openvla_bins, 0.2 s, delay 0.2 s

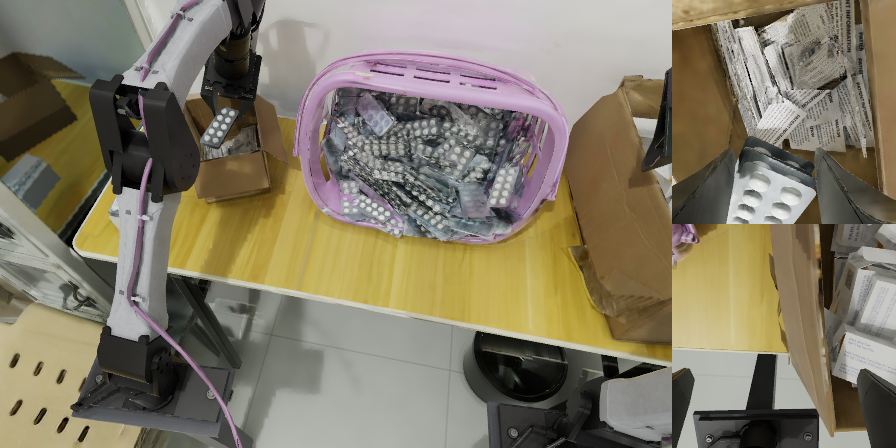R 423 -73 527, 8 9 99, 99 12 -9, 87. L -202 -213 822, -23 26 94, 97 15 19, 43. Camera 716, 0 -54 -84

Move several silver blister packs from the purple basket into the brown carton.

128 128 128 128 128 128 255 125 138 144 128 128 114 0
